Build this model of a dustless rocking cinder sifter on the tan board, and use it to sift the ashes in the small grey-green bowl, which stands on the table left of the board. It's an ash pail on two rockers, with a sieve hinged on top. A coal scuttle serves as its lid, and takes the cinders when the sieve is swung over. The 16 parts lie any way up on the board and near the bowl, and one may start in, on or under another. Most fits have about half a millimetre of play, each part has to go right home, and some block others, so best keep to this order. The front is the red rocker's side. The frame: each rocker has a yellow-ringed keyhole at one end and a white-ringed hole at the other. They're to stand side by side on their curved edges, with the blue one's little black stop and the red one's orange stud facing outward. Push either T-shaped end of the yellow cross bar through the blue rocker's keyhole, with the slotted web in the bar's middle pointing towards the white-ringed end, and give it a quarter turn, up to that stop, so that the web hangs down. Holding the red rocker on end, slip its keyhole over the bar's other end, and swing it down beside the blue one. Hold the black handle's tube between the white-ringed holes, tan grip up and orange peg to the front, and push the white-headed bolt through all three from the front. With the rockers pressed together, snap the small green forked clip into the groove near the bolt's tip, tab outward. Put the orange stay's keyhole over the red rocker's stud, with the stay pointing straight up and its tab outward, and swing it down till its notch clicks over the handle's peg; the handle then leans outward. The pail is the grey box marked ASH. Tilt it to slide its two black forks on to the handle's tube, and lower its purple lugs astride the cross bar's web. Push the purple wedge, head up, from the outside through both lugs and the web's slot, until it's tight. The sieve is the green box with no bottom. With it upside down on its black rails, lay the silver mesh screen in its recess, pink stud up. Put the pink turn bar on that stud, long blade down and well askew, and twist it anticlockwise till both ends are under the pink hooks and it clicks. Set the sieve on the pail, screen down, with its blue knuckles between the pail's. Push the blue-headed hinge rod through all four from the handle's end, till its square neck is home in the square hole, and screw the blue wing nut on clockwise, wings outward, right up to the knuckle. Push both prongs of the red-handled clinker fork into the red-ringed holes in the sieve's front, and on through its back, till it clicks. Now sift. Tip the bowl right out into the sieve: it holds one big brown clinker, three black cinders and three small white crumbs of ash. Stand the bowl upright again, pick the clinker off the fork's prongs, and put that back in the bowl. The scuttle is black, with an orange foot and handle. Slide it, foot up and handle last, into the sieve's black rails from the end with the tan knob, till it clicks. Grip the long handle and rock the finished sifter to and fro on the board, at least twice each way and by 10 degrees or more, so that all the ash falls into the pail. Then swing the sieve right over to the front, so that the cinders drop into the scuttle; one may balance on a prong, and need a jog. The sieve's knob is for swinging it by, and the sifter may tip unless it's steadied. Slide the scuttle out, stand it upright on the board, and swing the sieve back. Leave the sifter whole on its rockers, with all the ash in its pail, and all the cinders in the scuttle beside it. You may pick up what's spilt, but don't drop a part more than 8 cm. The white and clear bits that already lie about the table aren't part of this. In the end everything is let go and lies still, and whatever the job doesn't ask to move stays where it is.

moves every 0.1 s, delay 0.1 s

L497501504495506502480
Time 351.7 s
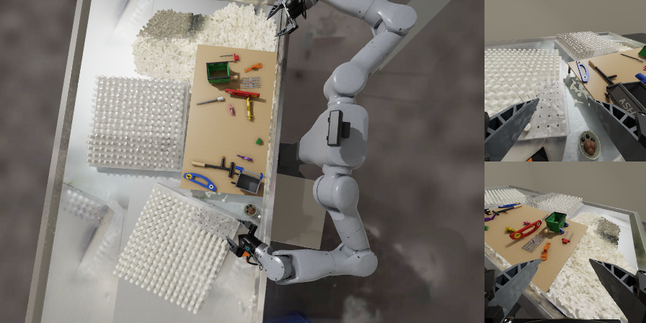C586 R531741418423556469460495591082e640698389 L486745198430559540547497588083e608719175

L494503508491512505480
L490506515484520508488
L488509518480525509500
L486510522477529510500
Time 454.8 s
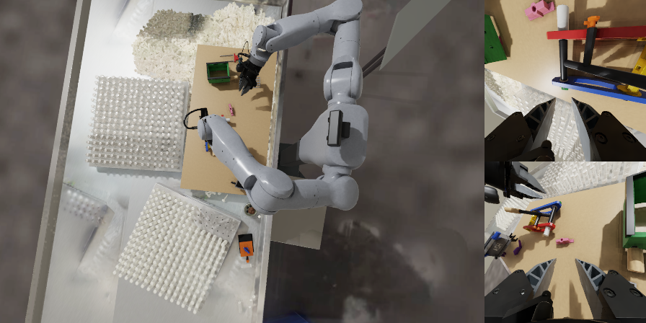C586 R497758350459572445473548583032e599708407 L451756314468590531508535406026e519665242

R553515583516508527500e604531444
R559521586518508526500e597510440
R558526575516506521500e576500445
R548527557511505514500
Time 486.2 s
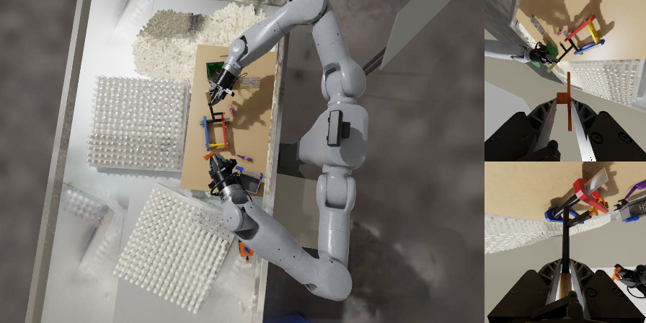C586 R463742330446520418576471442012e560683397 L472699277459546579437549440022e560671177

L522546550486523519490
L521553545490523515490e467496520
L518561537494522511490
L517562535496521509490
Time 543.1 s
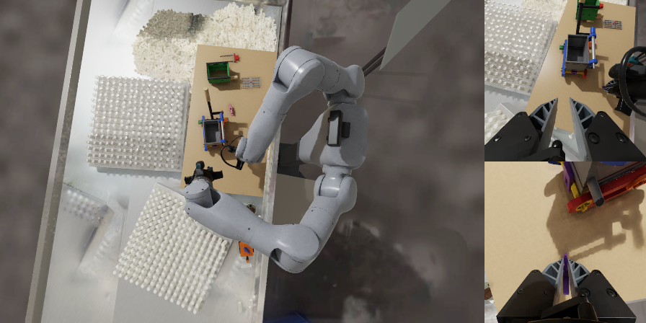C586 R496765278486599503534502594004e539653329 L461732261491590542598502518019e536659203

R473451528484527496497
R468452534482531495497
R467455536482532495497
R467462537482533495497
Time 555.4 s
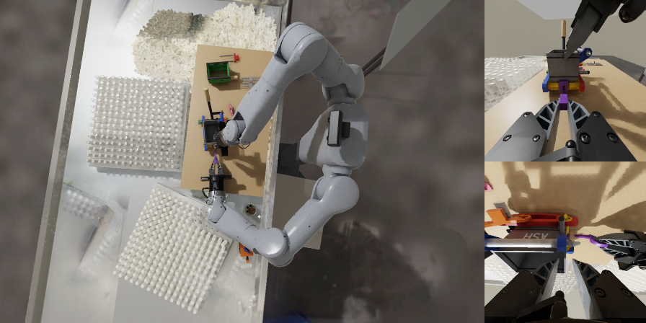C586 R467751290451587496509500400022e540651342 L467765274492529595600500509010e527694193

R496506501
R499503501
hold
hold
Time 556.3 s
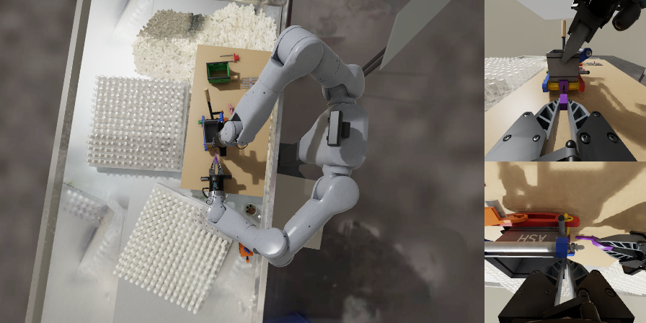C586 R465753290452588496509500400003e538653341 L467765274492529595600500509010e527694193

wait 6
L499501504503500500491
L499503508505500500491
L500504506503501500491
L500502502e495498506
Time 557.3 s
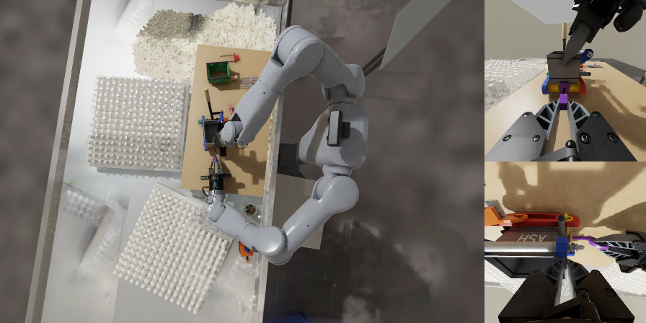C586 R465753290452588496509500400003e538653341 L467766276492526596600500509010e526696194

Le497496504
hold
hold
hold
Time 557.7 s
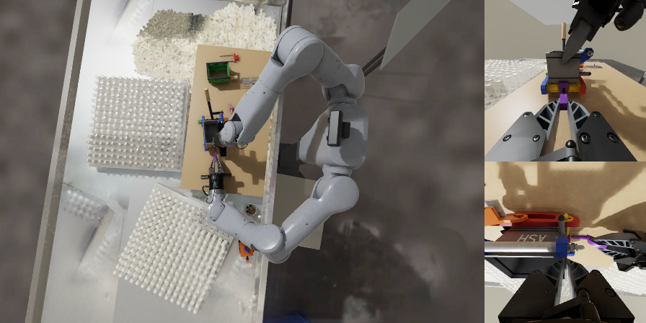C586 R465753290452588496509500400003e538653341 L467766276492525596600500508010e525696195

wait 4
L500500502
L500500505
L499500508
L500500509e493493511
L500500509e492491512
L501501510
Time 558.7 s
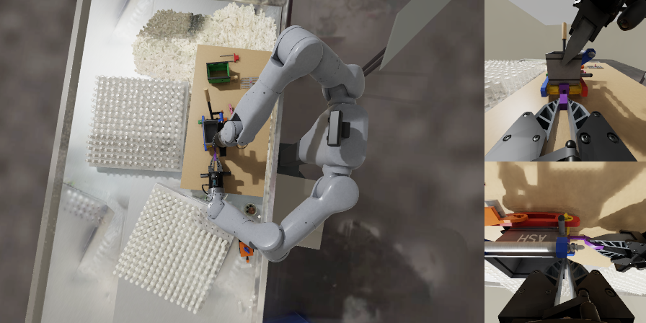C586 R465753290452588496509500400003e538653341 L466766279492525596600500508010e524694197

L500500511
L500500512
L500500512
L500500512e494495511
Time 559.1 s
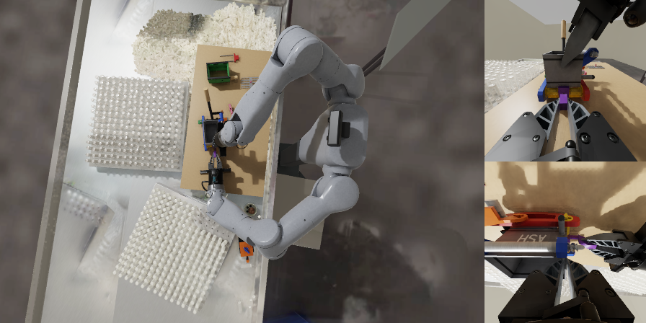C586 R465753290452588496509500400003e538653341 L466766282492525596600500508010e522693200

L500500508e495496509
L501501504
hold
hold
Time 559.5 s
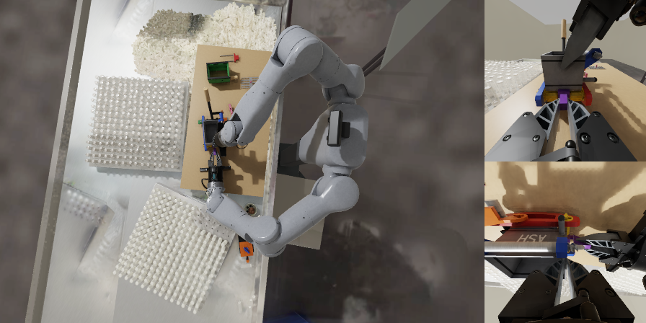C586 R465753290452588496509500400003e538653341 L466766285492525596600500508010e520692202

L500501503502500500491
R501500499 L500501506504500500491
R501500498 L500501507502500500491
R501500497 L500500506499500500491
R501500497 L500500506
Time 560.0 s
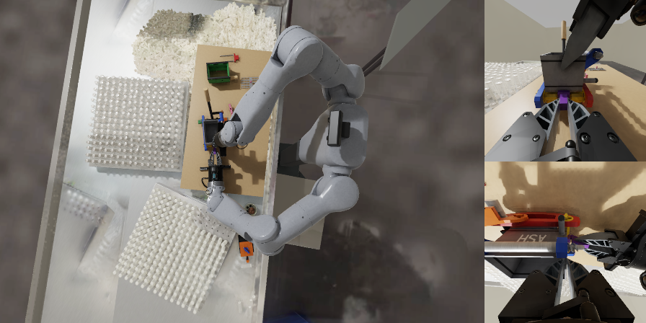C586 R465753290452588496509501400003e538653341 L466766286492523597600500508010e520694203

R501500497 L500499506499500500491e496493508
R501499497 L500500506503500500491e496501507
R501499496 L501501506507500500491
R501499496 L500500506501500500491
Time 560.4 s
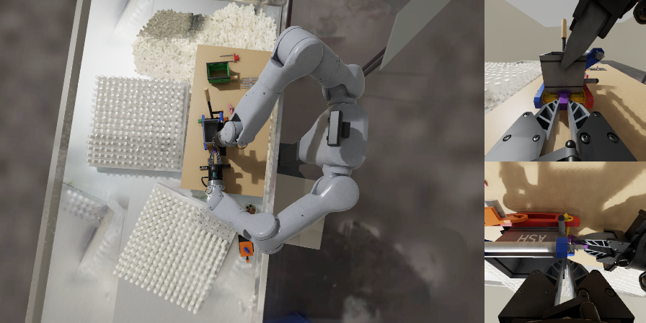C586 R465753291452588497508501400003e538653341 L466766287492522597600500508010e519692205

R501499495 L500499506493500499491
R501499495 L500498505497500500491
R501499495 L500498505506500500491
R501498494 L500498505506500500491
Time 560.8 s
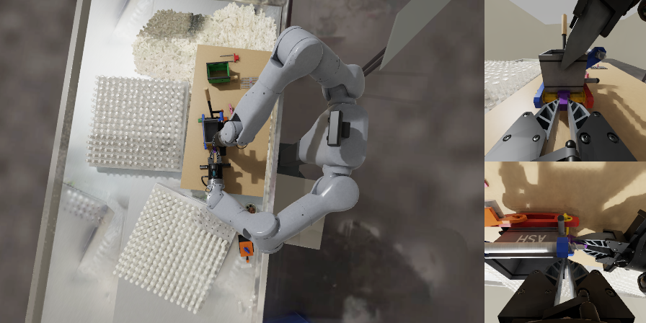C586 R465753291452588497508502400003e538653341 L466767288492525596600500509010e519691206

R501498494 L500498504
R501498494 L500497504
R501498494 L500497504
R501498494 L500498504
R501498494 L500498504
R501498494 L500497504
R501498494 L500497504
R501498494 L500497504
R501498494 L500498503
R501498494 L500498503
R501498494 L500497504
R501498494 L500497504
R501499498500500500498 L500499501
R501500501 L500501499500500500491
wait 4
R500500499 L500499502498500500491
L500499504497500499491
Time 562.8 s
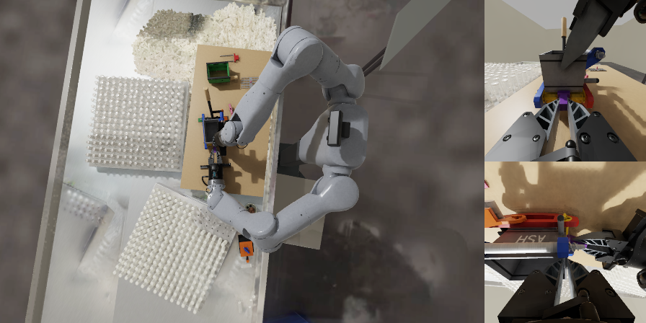C586 R465754291452588497508502400003e538653341 L466767288492522597600500508010e518694206

R500500498 L500499506499501499491
R500500498 L500500507502501500491
R500500496 L500500508503501500491
R501500495 L501500507503500500491
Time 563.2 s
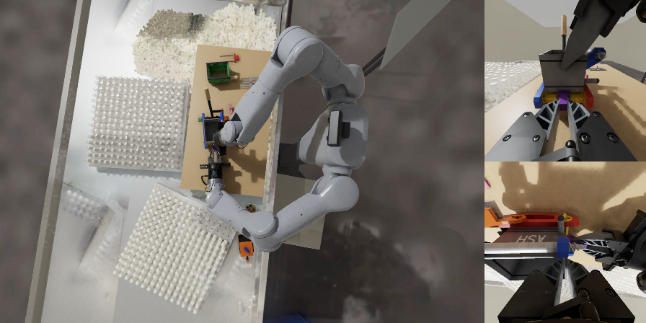C586 R465754292452588498508502400003e538653341 L466767289493522597600500507010e518694206

R501499493 L501499507
R501499493 L501499507500500500491
R501499492 L501499507e497495507
R501499492 L501499506e497496507
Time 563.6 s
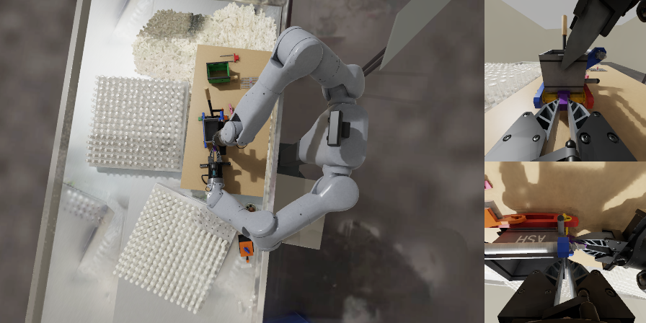C586 R465754292452588499507503400003e538653340 L466767290492521597600500508010e518694207

R501499492 L501499505
R501499491 L501499505
R501499491 L501499505
R501499491 L501499505
R502499491 L501498505
R502499491 L501498505
R501499492 L501499505
R501499491 L501499505
R502499491 L501498505
R502499492 L501498505
R502499492 L502499505
R501499497499499500498 L501499502
R500500502500500500498 L500500499500500500491
hold
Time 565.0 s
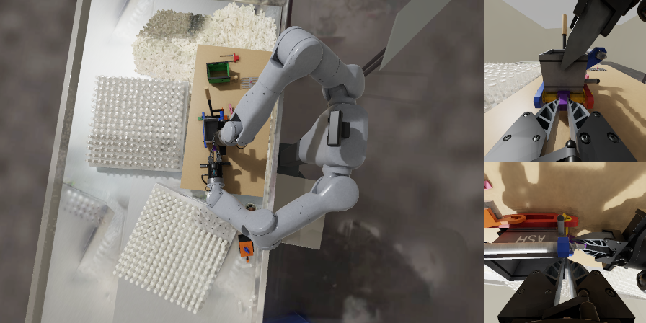C586 R465754292452588499507503400003e538653340 L466767290492522597600500508010e517694208

hold
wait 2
L500500500500499500518
L500500500500499500518
L500500500500500500514
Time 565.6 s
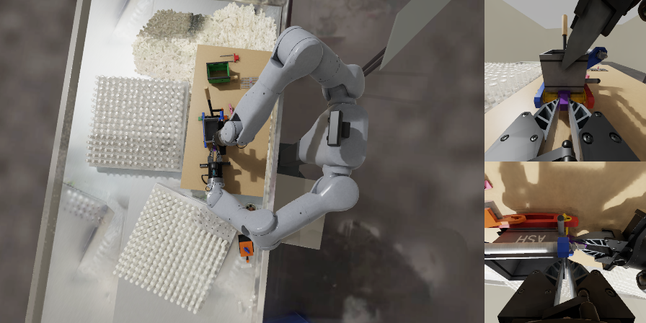C586 R465754293452588499507503400003e538653340 L465767290492522597600500509018e517694208

hold
hold
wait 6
L501498492
L502496484
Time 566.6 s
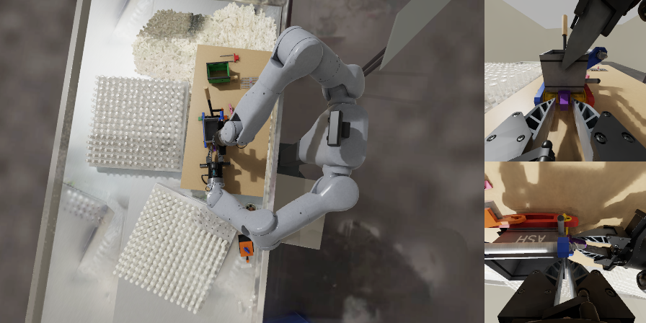C586 R465754293452588499507503400003e538653340 L466767289492522597600500508026e518693207

L501494475
L502493471
R505499499499495500498 L501494474
R509497499498491500498 L501495480
